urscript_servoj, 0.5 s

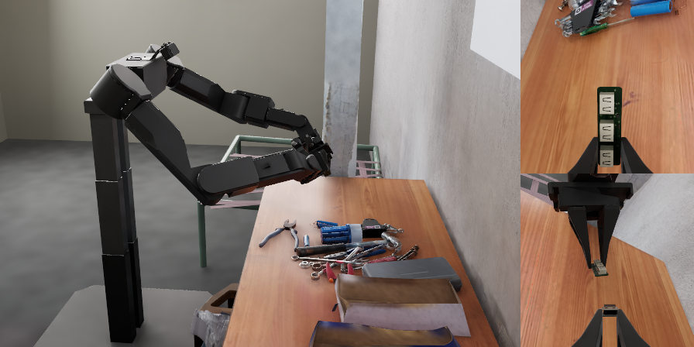R joints -48 11 40 -61 14 48 -15, 565 57 155, 29 91 -30, 81 -7 58, 9. L joints 54 -31 -56 54 -3 -46 20, 593 169 99, 41 -76 -51, -86 -12 -50, 15. Camera 583 -1760 794, -11 93 -34, 99 11 0
servoj([-0.8318, 0.1861, 0.6920, -1.0648, 0.2401, 0.8419, -0.2603]) # right
rq_move(231) # right
servoj([0.9429, -0.5479, -0.9756, 0.9406, -0.0504, -0.8093, 0.3452]) # left
rq_move(216) # left

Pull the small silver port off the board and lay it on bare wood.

servoj([-0.7891, 0.0184, 0.5712, -0.8996, 0.1032, 0.8255, 0.0361]) # right
rq_move(255) # right
servoj([0.9536, -0.5434, -0.8712, 0.8935, 0.2328, -0.9742, -0.1872]) # left
rq_move(255) # left
